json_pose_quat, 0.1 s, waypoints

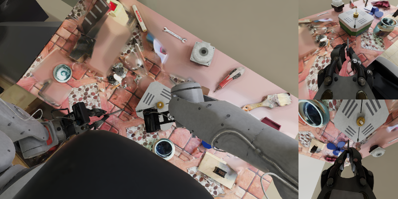R 343 -25 148, 7 -2 -100, 72 69 4, 7. L 195 190 69, 77 -54 -34, -58 -82 0, 7. Camera 198 8 1078, 13 8 -99, 54 -84 0
{"right": {"position": [0.343, -0.025, 0.148], "rotation": [0.034, 0.393, 0.919, 0.006], "gripper": 0.007}, "left": {"position": [0.195, 0.190, 0.069], "rotation": [0.173, 0.780, -0.249, 0.547], "gripper": 0.007}}

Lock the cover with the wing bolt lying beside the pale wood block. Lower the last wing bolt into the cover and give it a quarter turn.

{"right": {"position": [0.348, -0.015, 0.146], "rotation": [0.051, 0.383, 0.923, -0.005], "gripper": 0.000}, "left": {"rotation": [0.172, 0.782, -0.248, 0.546], "gripper": 0.000}}
